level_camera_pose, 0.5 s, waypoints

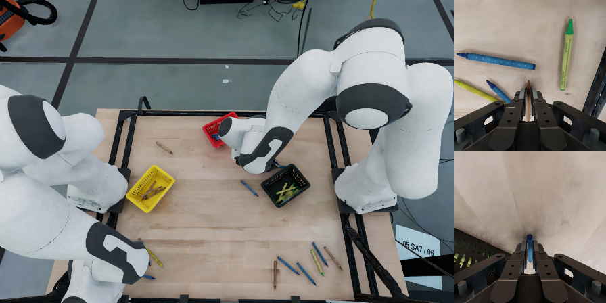R 185 991 422, 61 79 -6, 10 0 100, 7. L -333 989 61, 3 93 38, -100 1 7, 7. Camera 1016, -1 90 44, 100 1 0
R546748355561579494510500600007 L417747265503593538400501507007

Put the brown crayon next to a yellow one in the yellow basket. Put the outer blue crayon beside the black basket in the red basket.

R525732367557582497500504600000 L424724286482593533408473528000
